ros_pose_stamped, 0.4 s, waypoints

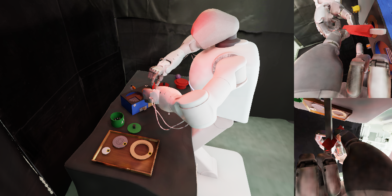R 410 16 197, 11 76 -64, -43 -55 -72, 15, tips -41 -82 195, -40 -105 195, -24 -78 95, -3 -79 90, 15 -86 80. L 404 65 200, -2 -95 -31, 82 16 -55, 33, tips -48 74 196, -47 116 196, -26 77 97, -6 78 92, 12 85 81. Camera 159 968 784, 24 -78 -58, -95 -30 0
right_pose: {position: {x: 0.4103, y: 0.0159, z: 0.1968}, orientation: {x: -0.879, y: 0.224, z: 0.042, w: 0.419}}
right_gripper: {position: 0.0154}
right_thumb: {thumb_x: -0.0415, thumb_y: -0.0824, thumb_z: 0.1951}
right_index: {index_x: -0.0403, index_y: -0.1051, index_z: 0.1946}
right_middle: {middle_x: -0.0243, middle_y: -0.0778, middle_z: 0.0954}
right_ring: {ring_x: -0.0028, ring_y: -0.0790, ring_z: 0.0902}
right_little: {little_x: 0.0147, little_y: -0.0861, little_z: 0.0801}
left_pose: {position: {x: 0.4035, y: 0.0653, z: 0.2005}, orientation: {x: 0.378, y: 0.715, z: -0.526, w: 0.265}}
left_gripper: {position: 0.0333}
left_thumb: {thumb_x: -0.0484, thumb_y: 0.0739, thumb_z: 0.1962}
left_index: {index_x: -0.0471, index_y: 0.1163, index_z: 0.1960}
left_middle: {middle_x: -0.0264, middle_y: 0.0773, middle_z: 0.0974}
left_ring: {ring_x: -0.0056, ring_y: 0.0785, ring_z: 0.0918}
left_little: {little_x: 0.0125, little_y: 0.0851, little_z: 0.0812}

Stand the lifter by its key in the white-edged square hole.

right_pose: {position: {x: 0.4097, y: 0.0154, z: 0.1972}, orientation: {x: -0.883, y: 0.218, z: 0.037, w: 0.414}}
right_gripper: {position: 0.0000}
right_ring: {ring_x: -0.0028, ring_y: -0.0791, ring_z: 0.0901}
left_pose: {position: {x: 0.4040, y: 0.0745, z: 0.2041}, orientation: {x: 0.378, y: 0.715, z: -0.526, w: 0.265}}
left_gripper: {position: 0.0358}
left_thumb: {thumb_x: -0.0480, thumb_y: 0.0747, thumb_z: 0.1959}
left_ring: {ring_x: -0.0056, ring_y: 0.0785, ring_z: 0.0917}
